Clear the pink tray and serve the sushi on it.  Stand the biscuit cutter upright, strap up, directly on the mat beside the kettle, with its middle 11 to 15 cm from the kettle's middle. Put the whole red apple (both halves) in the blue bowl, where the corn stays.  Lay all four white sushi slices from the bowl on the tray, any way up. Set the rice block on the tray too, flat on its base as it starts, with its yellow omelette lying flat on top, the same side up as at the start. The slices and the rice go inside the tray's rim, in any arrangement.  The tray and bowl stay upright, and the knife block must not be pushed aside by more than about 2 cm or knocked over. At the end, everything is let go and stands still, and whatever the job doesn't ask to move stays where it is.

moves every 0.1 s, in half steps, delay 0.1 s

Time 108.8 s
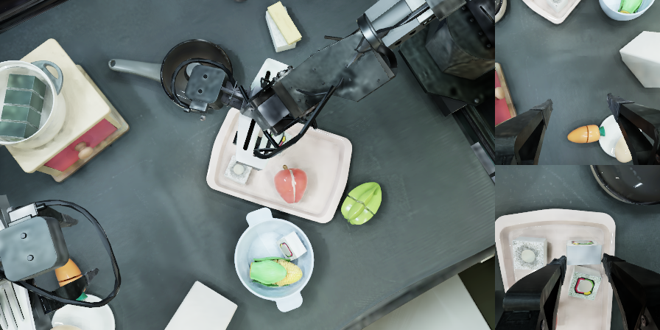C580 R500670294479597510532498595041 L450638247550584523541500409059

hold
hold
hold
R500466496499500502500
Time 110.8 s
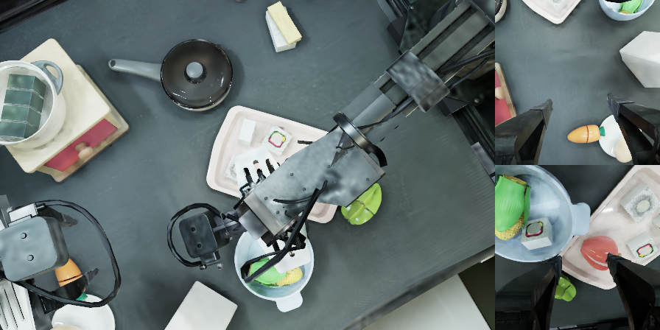C580 R511659260509599509464495593046 L450638247550584523541500409059

R508486454498480492500
R506484457497480494500
R507484460497482494500
R506484465498484496500
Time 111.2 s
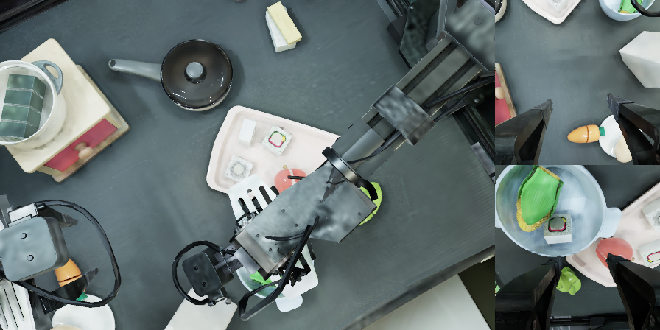C580 R513659253515598511452498588046 L450638247550584523541500409059

R503484470498488496500
R505484471497488498500
R504484472495488497500
R505484471495488497500
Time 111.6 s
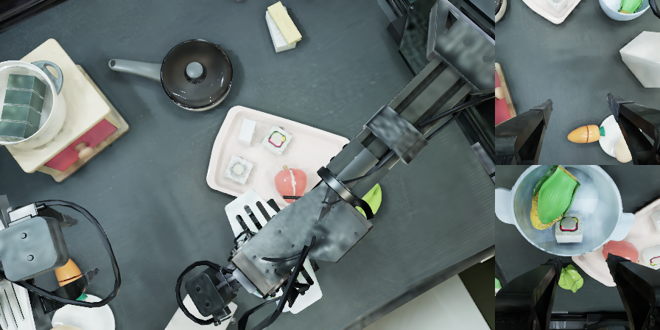C580 R514659250517598512446499584046 L450638247550584523541500409059

R503484474497490498500
R505484480496494500500
R503486486
R501484487
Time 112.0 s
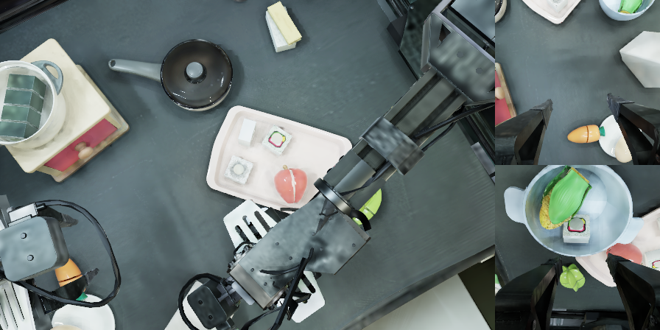C580 R515658247519597513443500582046 L450638247550584523541500409059

R500484488
R500484488
R500488491
R501490494
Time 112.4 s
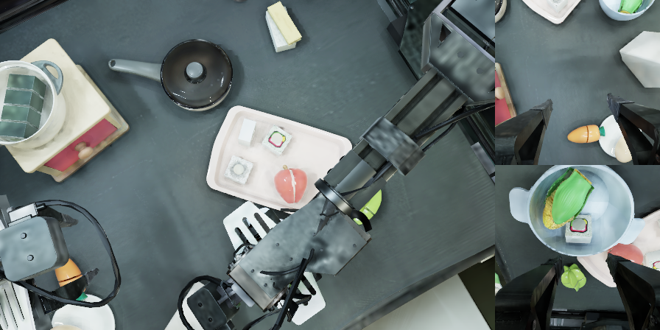C580 R515658247519598512443501582046 L450638247550584523541500409059

R500492496
R499492497
R498494499
R499494502
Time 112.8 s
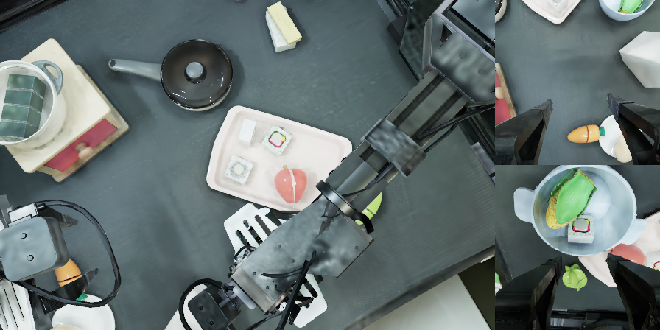C580 R515657246518598511442502582046 L450638247550584523541500409059

R499494502
R500494500
R499496502
R498496499
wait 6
R506526506503500499500
R513554510506500497500
R516566512506498497500
R519568511505498496500
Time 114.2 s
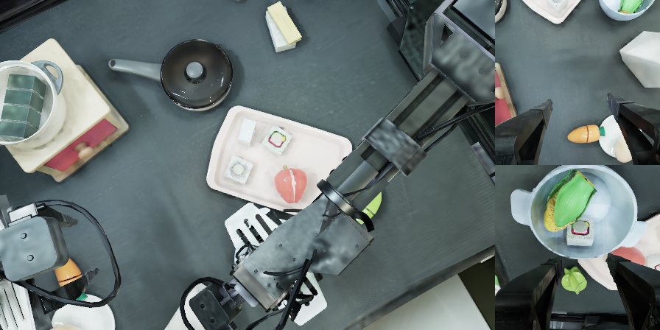C580 R515661246518598511442501582046 L450638247550584523541500409059

R513548505504500498500
R506530501501500498500
R506522501
R510522503
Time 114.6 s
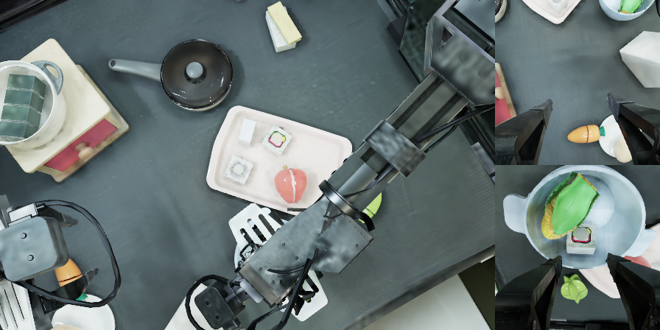C580 R515664246517598510442501582046 L450638247550584523541500409059

R509520505
R510522506505498496500
R509520505
R509520505
R507518504
R504516505
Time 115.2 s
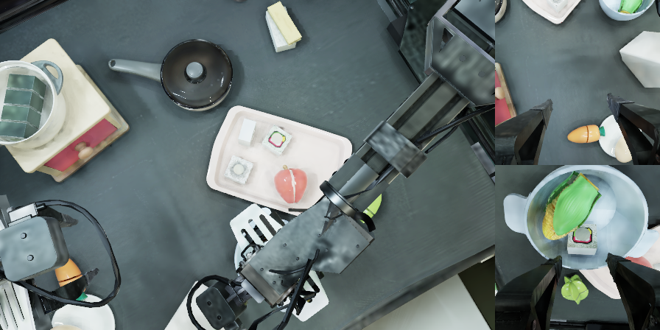C580 R516665246517598511442501581046 L450638247550584523541500409059

R502512504
R502506501
R505520503
R507534504
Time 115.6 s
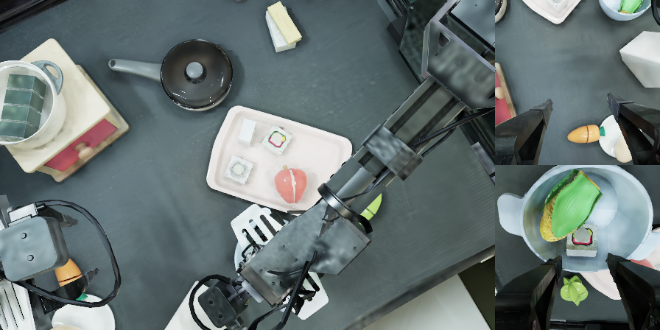C580 R517666247518598512442501581046 L450638247550584523541500409059

R505536503
R503528502
R503514499
R500506500
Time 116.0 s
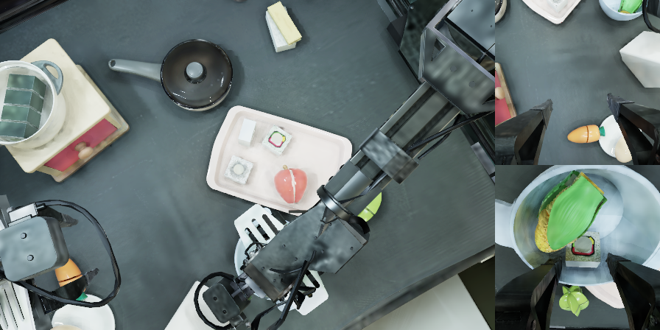C580 R517672247518598512442501581046 L450638247550584523541500409059

R500502500500500500460
R502502501500500500460
R500500500500502500464
R500500500500500500464
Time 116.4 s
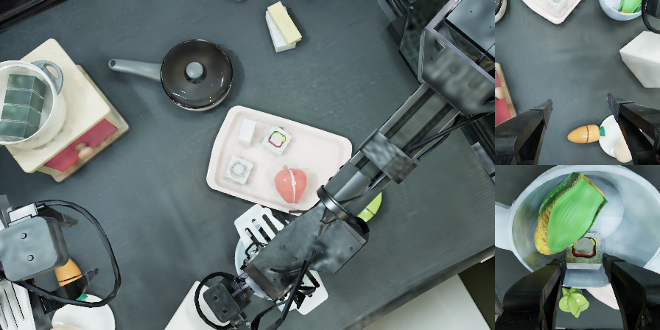C580 R517672247518598512442501581036 L450638247550584523541500409059

R500500500500500500464
R490472501498500503490
R479444504495500504490
R475418507495500504490
R471396507494502506490
R476406509495504504490
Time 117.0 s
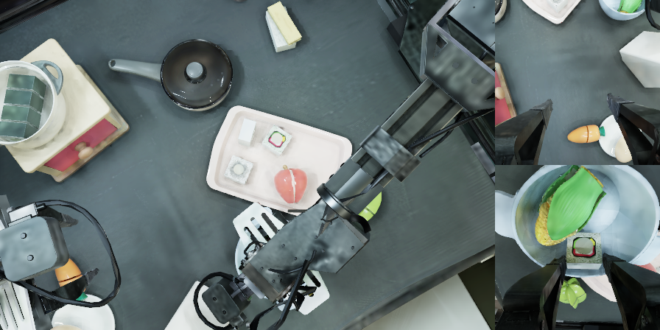C580 R517665248519597513441501581036 L450638247550584523541500409059

R483426513499504502490
R486448508
R486462504
R487468499494502506490
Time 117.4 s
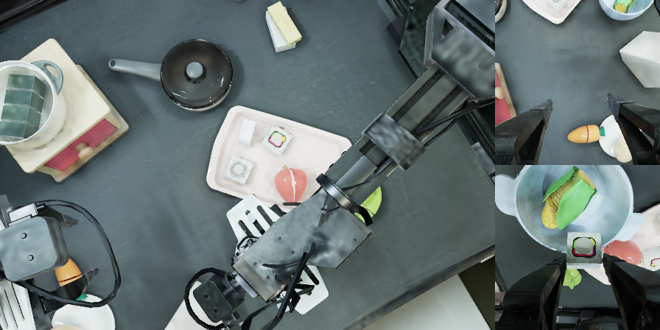C580 R516660250520597515441500581036 L450638247550584523541500409059

R487470499494502506490
R487472499494502506490
R487472499494502506490
R488478500495502504490
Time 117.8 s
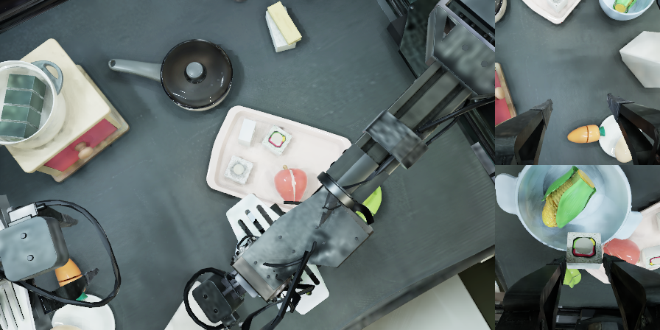C580 R516658250520597514441500581036 L450638247550584523541500409059

R493486501
R497492498
R498496499
hold
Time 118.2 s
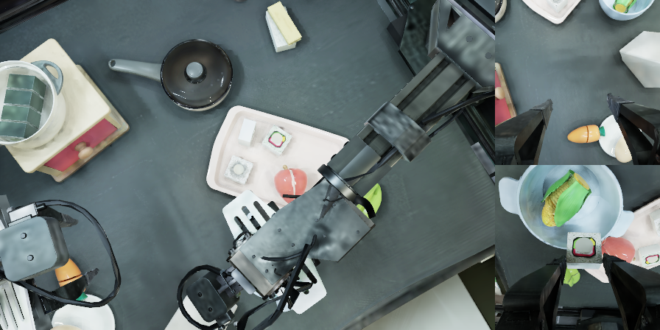C580 R514656250518598512442501582036 L450638247550584523541500409059

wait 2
R505496507503490499490
R510490515504482498490
R522486542506474497490
R532490564509470496490
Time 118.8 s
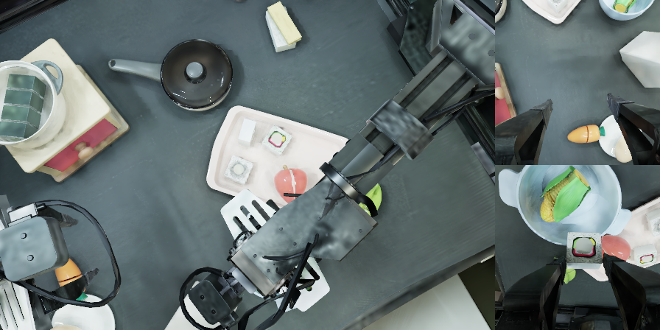C580 R515654252518597514436501577036 L450638247550584523541500409059

R533496563509476496490
R534506565509480496490
R539512573510480494490
R540516576510478494490
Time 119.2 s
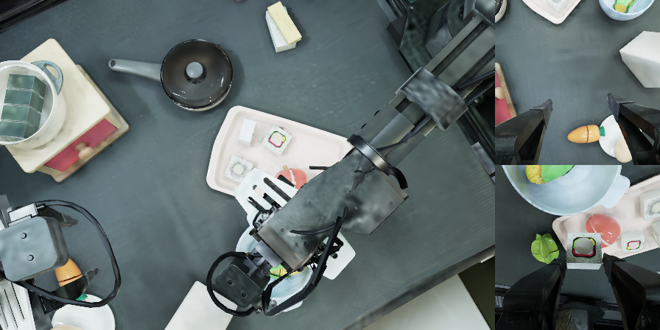C580 R520652262516597520425499566036 L450638247550584523541500409059

R541520578511476493490
R541526578511474493490
R536526571511476493490
R532538564513472494490
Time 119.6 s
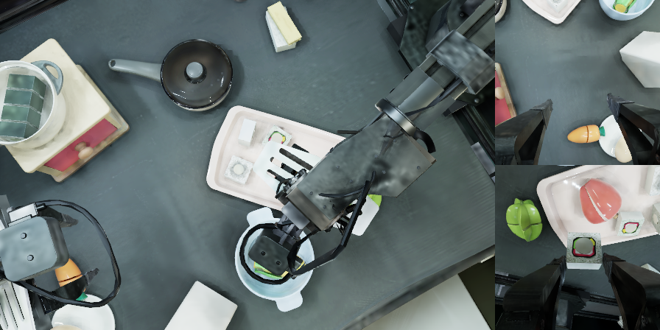C580 R526654274515595526416499554036 L450638247550584523541500409059

R531550559513466494490
R526566547513470494490
R524568534511476493490
R521566524511482493490
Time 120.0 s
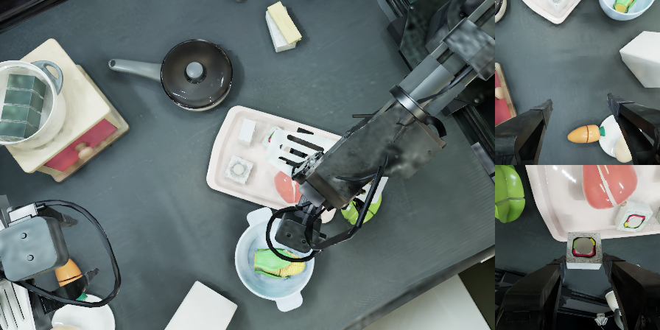C580 R530660283512594533408498539036 L450638247550584523541500409059

R520562521512486491490
R520552518510490490490
R517546514509494492490
R516546512508496493490
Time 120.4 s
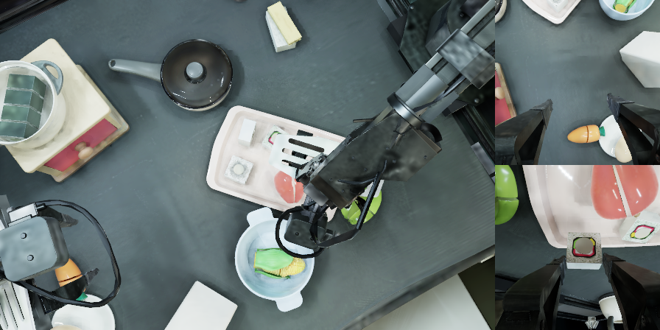C580 R531666285510593535405498533036 L450638247550584523541500409059

R516546512508498493490
R516542512508498493490
R516536512508498493490
R517528510507498492490
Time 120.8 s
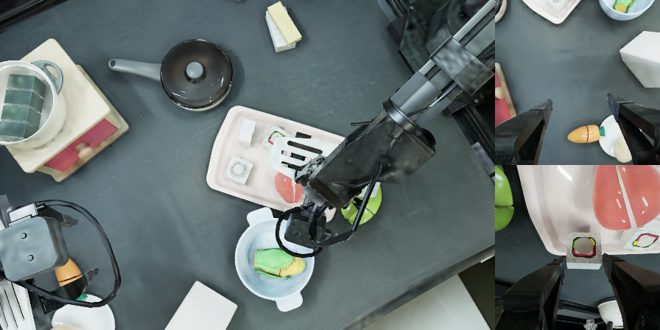C580 R531670285510593535405498531036 L450638247550584523541500409059

R511520504505500496490
R504514498503498499490
R504512498
R506512501
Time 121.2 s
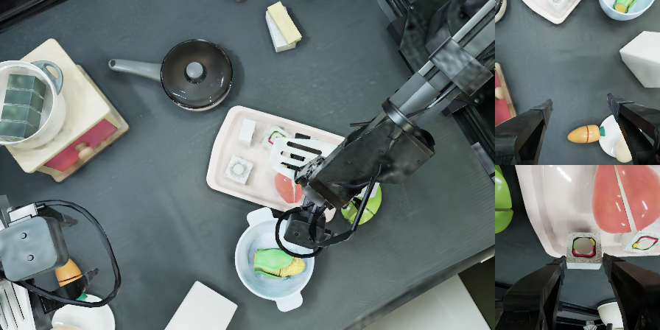C580 R530670285509593534405498531036 L450638247550584523541500409059

R506512501
R508514502
R506512501
R506512501
R508512502
R507512504
R505508503
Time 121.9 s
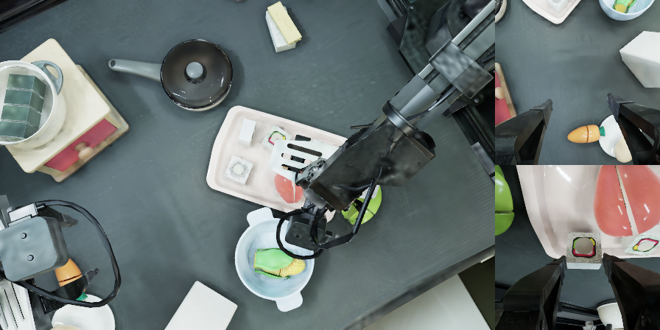C580 R531671284509593535405498531036 L450638247550584523541500409059

R503506502
R502504501
R502502504
hold
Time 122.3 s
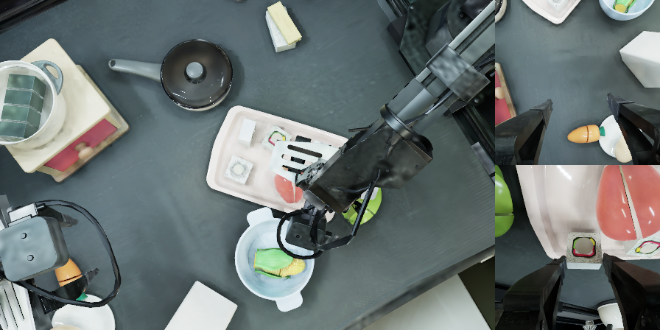C580 R531671285510593536405498531036 L450638247550584523541500409059

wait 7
R498500499497502501514
R500500500500500500511
R500498500500500500509
hold
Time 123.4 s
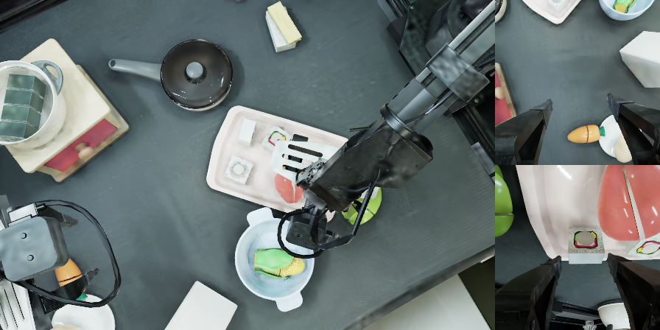C580 R531672285510593536405498531047 L450638247550584523541500409059

hold
hold
R491466488496500502500
R484432475494500506500
R476428470487494506500
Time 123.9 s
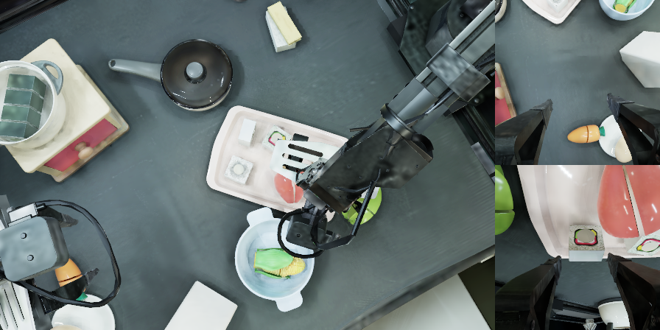C580 R531670285510593536405498531047 L450638247550584523541500409059

R472440468484484505500
R472464473477474503500
R470476476475470504500
R463484477472470505500
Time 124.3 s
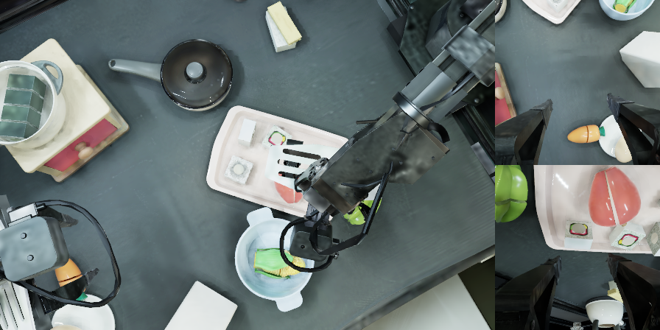C580 R527661280505596527402500517047 L450638247550584523541500409059

R463488479473472503500
R472490484478480502500
R477490484482484504512
R478490485484486505512
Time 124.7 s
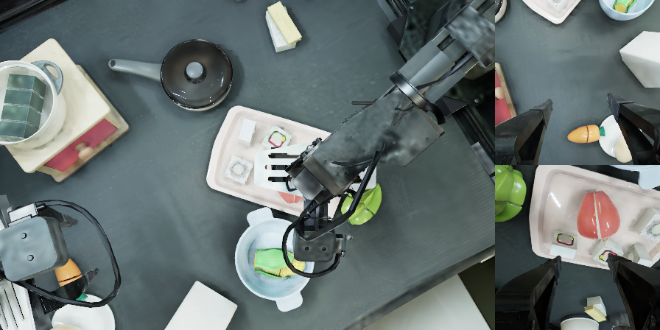C580 R523661277502599516400501504049 L450638247550584523541500409059

R480490486485488503508
R482490487485488503500
R483490490489492503500
R483490490489490503500
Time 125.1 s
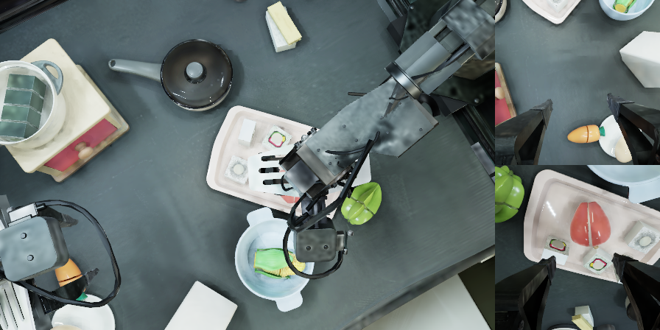C580 R520661275500600509400501496059 L450638247550584523541500409059

R484490488487488502500
R484490491489492503500
R487490495492498502500
R491488495494500503500
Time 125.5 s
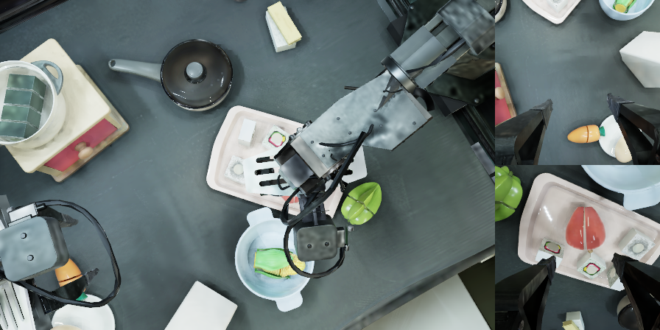C580 R519661275500600504401500490059 L450638247550584523541500409059

R491488495
R493490496
R495492497
R495492497
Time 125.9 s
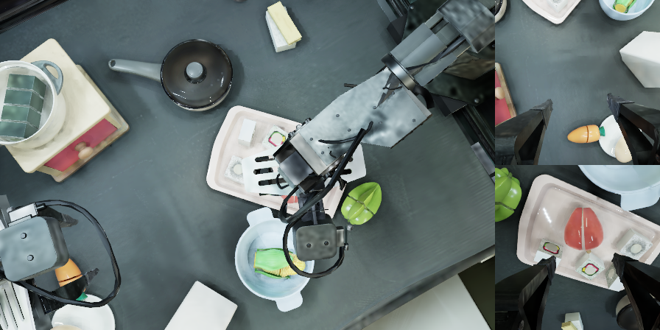C580 R519660274499600503401500490059 L450638247550584523541500409059

R497496498
hold
R497496498
hold
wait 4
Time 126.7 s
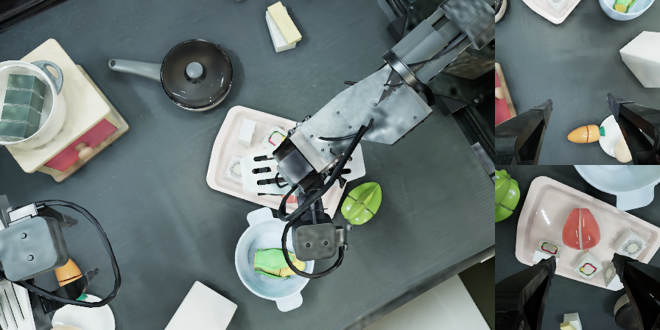C580 R518659274499600502401499490059 L450638247550584523541500409059

R505520503503498499500
R509542508505496496500
R511550509505496496500
R511552509506496494500
R506538506502498497500
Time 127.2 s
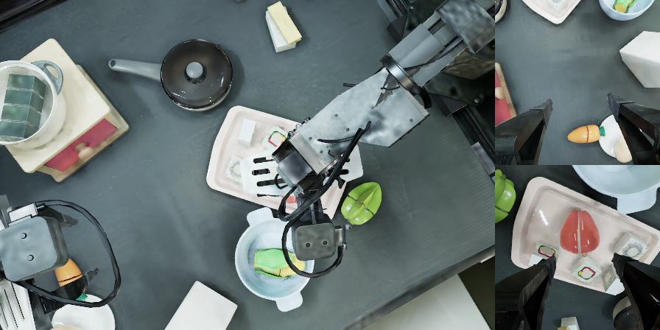C580 R517662274498600501401498488059 L450638247550584523541500409059

R502526504
R505520503
R509520505
R509518505
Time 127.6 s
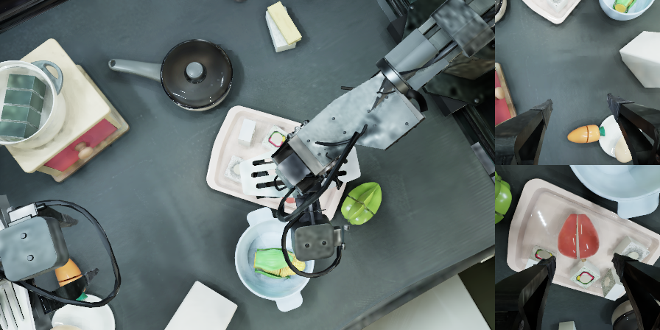C580 R517664273497600501401497488059 L450638247550584523541500409059

R507518504
R509518505
R507514504
R506510506
R504506505
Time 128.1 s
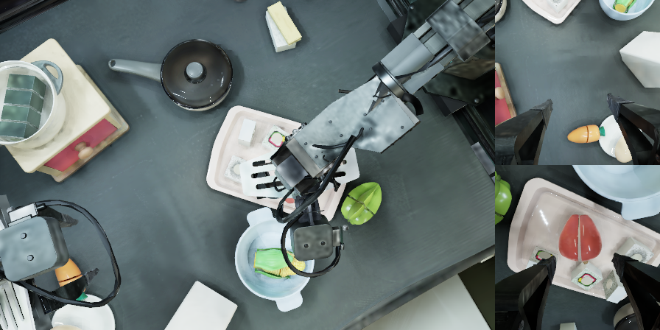C580 R518666274499600502401499488059 L450638247550584523541500409059

R501502503
hold
R502516501
R502534504
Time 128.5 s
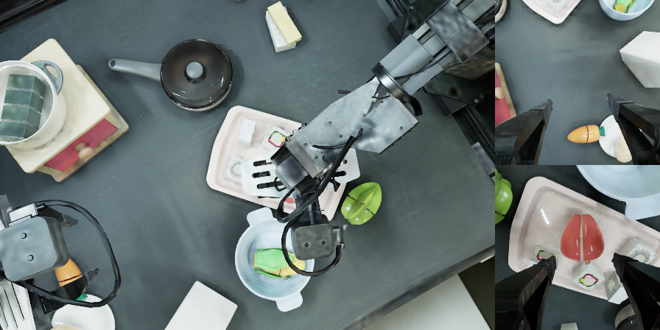C580 R518666274499600502401499488059 L450638247550584523541500409059

R502540504
R500538500
R498528499
R498522499
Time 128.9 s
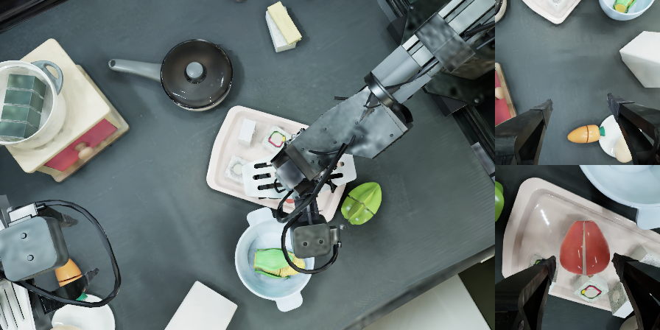C580 R518673274499600502401500488059 L450638247550584523541500409059

R497512498
R498504499
R498500499499500502460
R498500499499500502460
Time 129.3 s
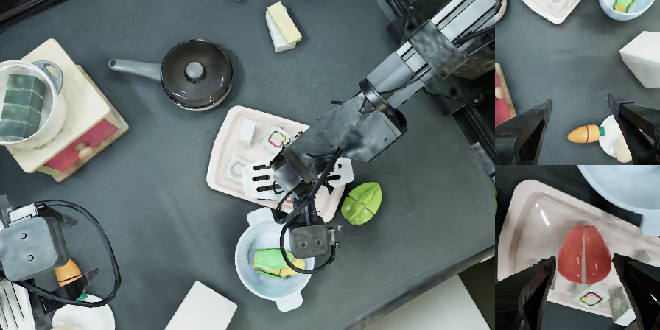C580 R518675274499600502401500488055 L450638247550584523541500409059

R500500500499500502460
R498498499499500502460
R500498500499500502460
R493468496497500505490
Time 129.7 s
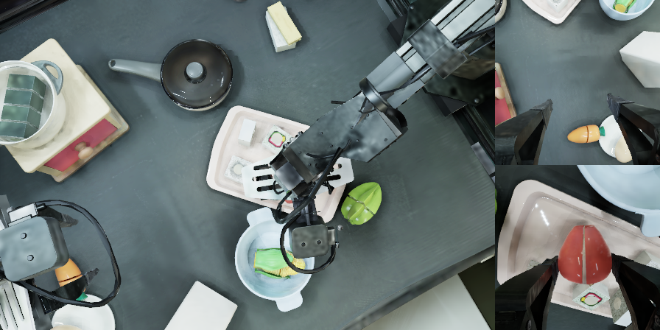C580 R518675274499600502401500488051 L450638247550584523541500409059

R489442491496500507490
R489416491496500507490
R487402490496500507490
R496416495498500503490
R500434500500500500490
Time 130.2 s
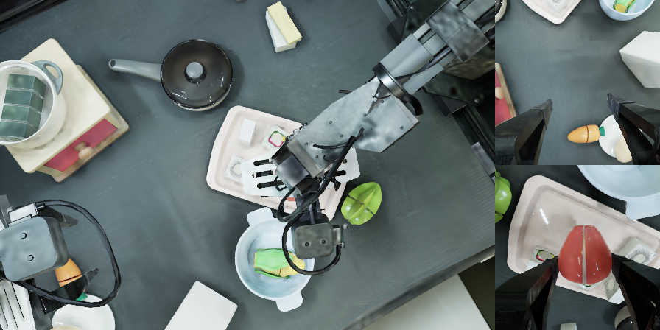C580 R518665274499600502401499487051 L450638247550584523541500409059

R500458500
R496470495
R495478493
R492478493495500504490
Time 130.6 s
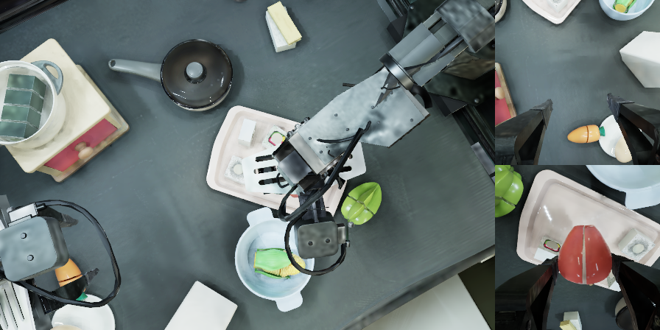C580 R519661275501600504401501487051 L450638247550584523541500409059

R492480493495502504490
R493480492495500504490
R495484493
R496490495
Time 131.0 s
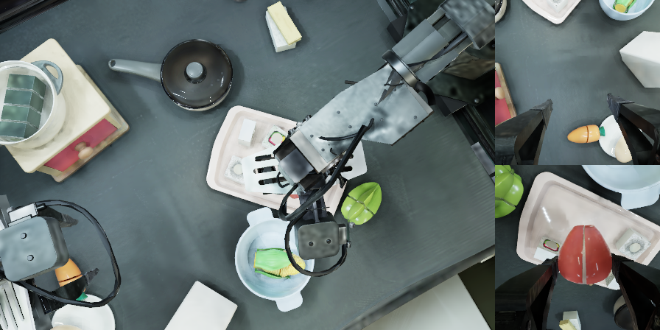C580 R518659275500600503401500487051 L450638247550584523541500409059

R498496499
hold
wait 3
R498504495501492498490
R497506489504484498490
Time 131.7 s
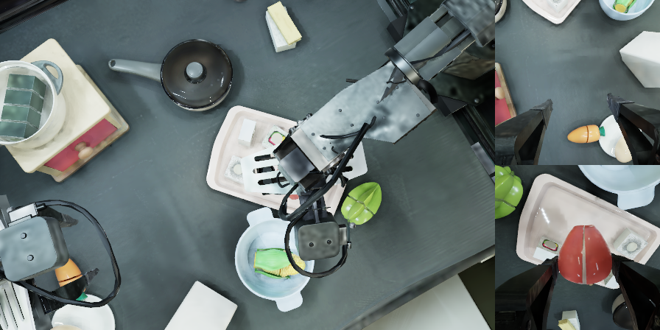C580 R518658274499600502401499487051 L450638247550584523541500409059

R495510481505474496490
R496516475506464494490
R496518470508458493490
R497518469508458493490
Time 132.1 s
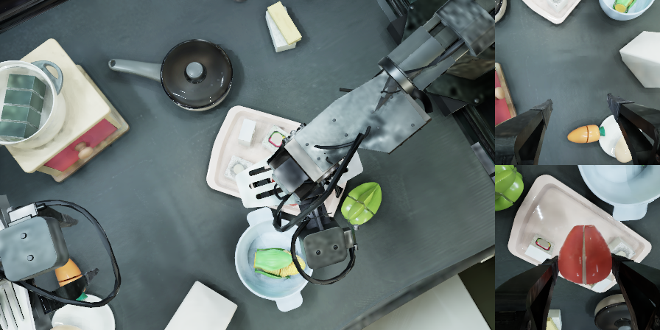C580 R516657271499600503405500470051 L450638247550584523541500409059

R498516467507458495490
R497514469506458494490
R497514469507456492490
R497512469508458493490
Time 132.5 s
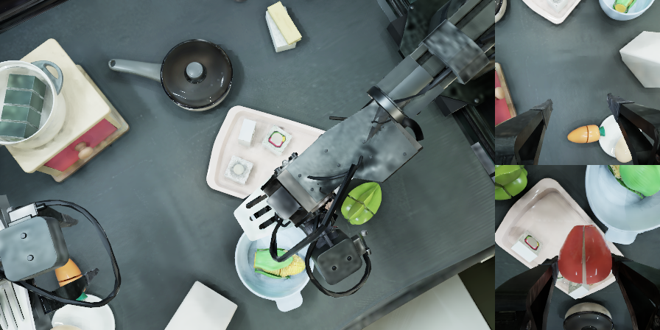C580 R515658266500600505416503446051 L450638247550584523541500409059

R496514470507458495490
R497514469507456495490
R497514469506456494490
R497514469508458493490
